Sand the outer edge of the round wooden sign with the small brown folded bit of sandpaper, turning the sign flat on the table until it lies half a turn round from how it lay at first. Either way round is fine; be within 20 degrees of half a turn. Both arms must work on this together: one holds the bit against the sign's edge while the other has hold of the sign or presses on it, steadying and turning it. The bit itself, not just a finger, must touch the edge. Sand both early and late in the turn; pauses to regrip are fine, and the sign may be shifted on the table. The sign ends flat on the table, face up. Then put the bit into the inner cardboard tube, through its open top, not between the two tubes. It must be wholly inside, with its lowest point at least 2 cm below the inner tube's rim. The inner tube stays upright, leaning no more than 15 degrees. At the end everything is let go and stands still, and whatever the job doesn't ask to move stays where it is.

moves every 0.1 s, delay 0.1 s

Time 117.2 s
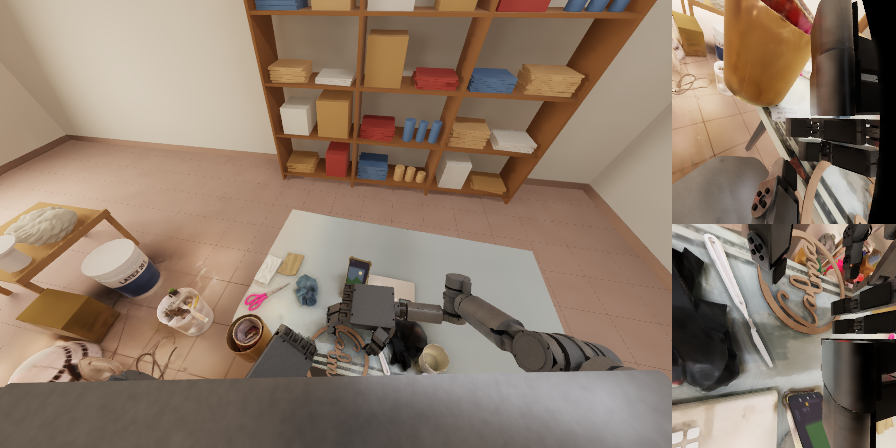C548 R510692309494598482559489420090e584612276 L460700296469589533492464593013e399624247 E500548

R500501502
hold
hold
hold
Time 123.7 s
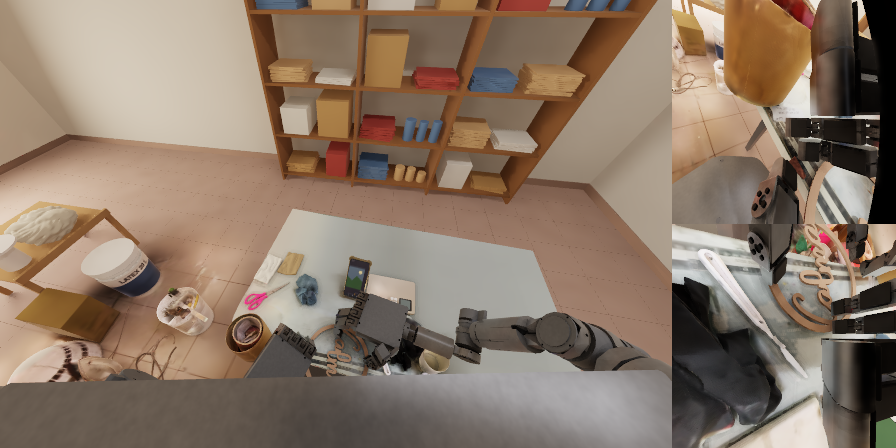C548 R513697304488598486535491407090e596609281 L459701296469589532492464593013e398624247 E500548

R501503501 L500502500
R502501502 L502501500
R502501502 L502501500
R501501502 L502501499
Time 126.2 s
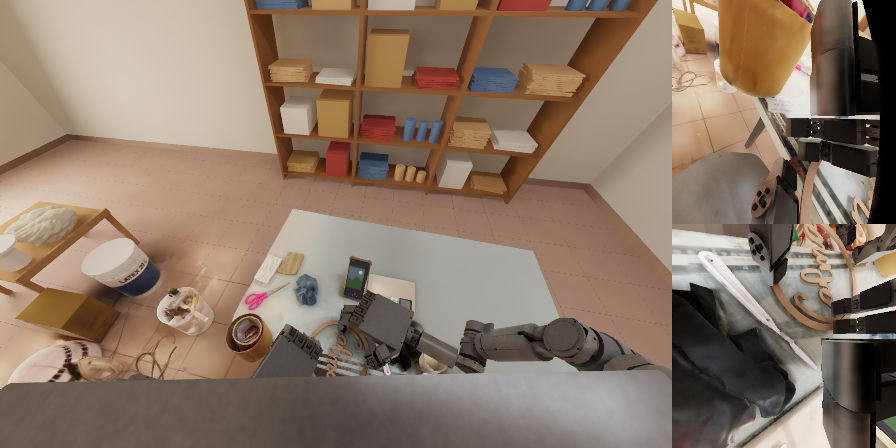C548 R515698305486598487522491403090e600611279 L463701296469590532491464593013e404623245 E500548

R501501494500507500500
R501501494499506500500 L501500500
R500501495499505500500
R501501496500505500500
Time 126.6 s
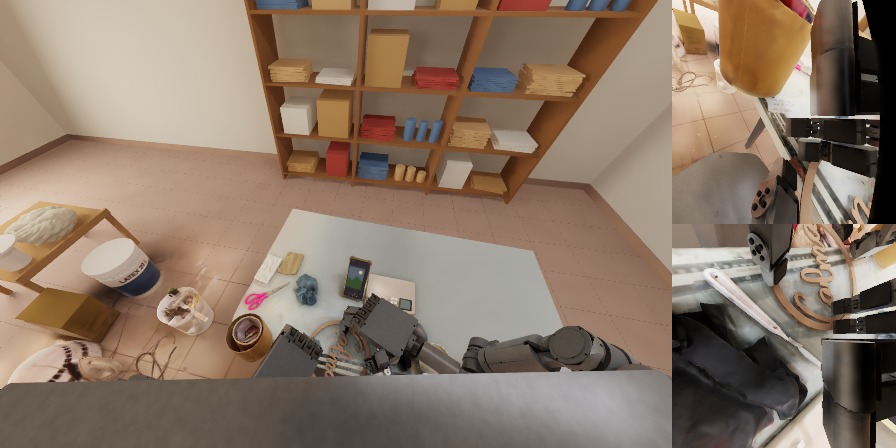C548 R516698302485598489512491401090e602613276 L463701296469589532491464593013e404623245 E500548

R501501495500505500500
R500501496499504500500
R500501497499503500500 L501501500e498501495
R500501497500503500500 Le498501494
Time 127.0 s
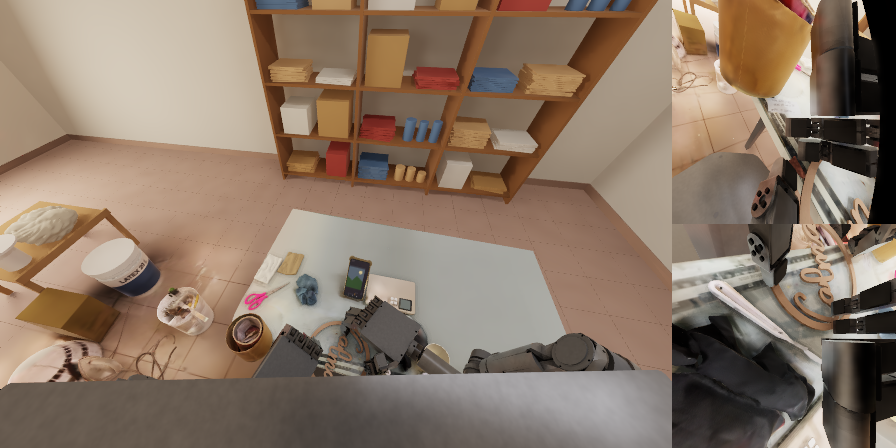C548 R516698301485598490506491401090e603615273 L464701296469589532492464593013e404623245 E500548

R500501497500503500500 L499501499
R500501497500503500500
R500501497500503500500
R500501497500503500500
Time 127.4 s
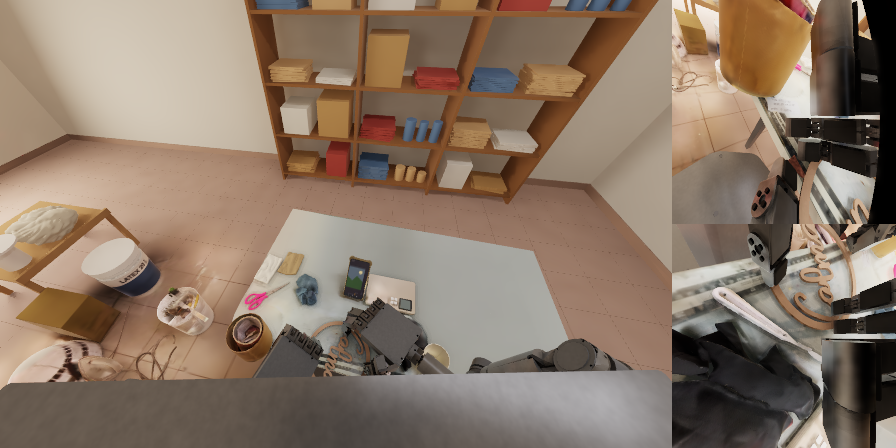C548 R516698300484598491501491400090e603616271 L464701296469590532491464593013e404623243 E500548

R500501497500503500500
R500501497500503500500
R500501496500503500500
R500501496499503500500
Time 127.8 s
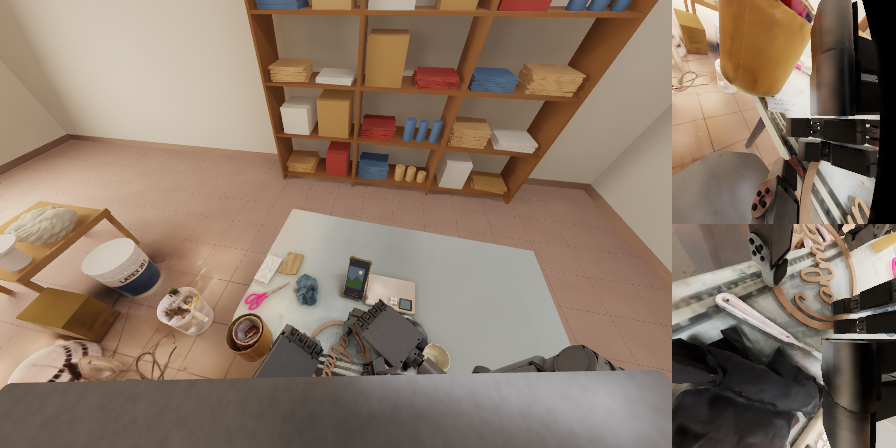C548 R516698299483598492496491400090e602617269 L464701296469590532491464593013e404623243 E500548

R500501497499503500500
R500501498
hold
hold
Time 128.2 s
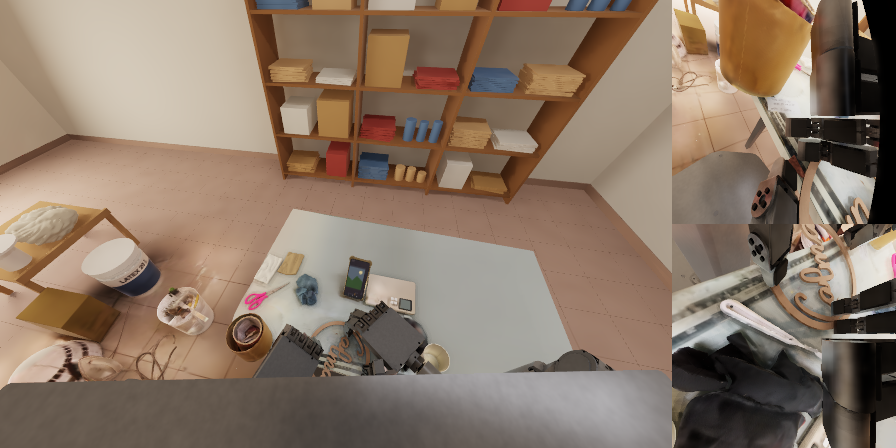C548 R516698298483598492493490401090e602619266 L464701296469590532491464593013e404623243 E500548

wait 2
R499500494500508500500 L497501501
R498499489500516500500 L494501502
R496500484499517501500 L492500502
R496501483499517501500 L492500502
